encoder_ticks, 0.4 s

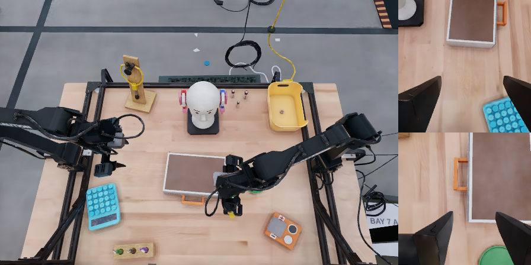R joints 21 97 74 -43 11 23, -114 -79 140, 3 44 -90, 100 -7 0, 52. L joints -7 56 56 -64 -3 -7, -19 238 207, 0 -45 -89, -100 0 1, 73. Camera -308 -17 1031, 40 2 -91, 1 -100 -1
2287,3155,2885,1563,2169,2310,52,1973,2681,2685,1324,2013,1973,73

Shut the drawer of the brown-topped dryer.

2263,3002,2783,1519,2154,2277,57,1973,2681,2686,1324,2013,1973,73
